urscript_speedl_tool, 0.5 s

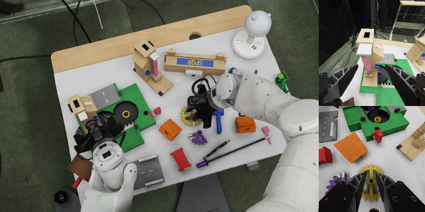R 106 1181 368, -49 87 -6, -10 1 99, 22. L -205 1058 298, -37 65 67, 88 1 48, 69. Camera 1230, 0 95 32, 100 0 0

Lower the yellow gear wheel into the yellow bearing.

speedl(in_tool([0.000, 0.000, 0.010, -0.01, 0.01, -0.01]), a=5) # right
rq_move(255) # right
speedl(in_tool([0.000, 0.000, 0.000, 0.00, 0.00, 0.00]), a=5) # left
rq_move(31) # left
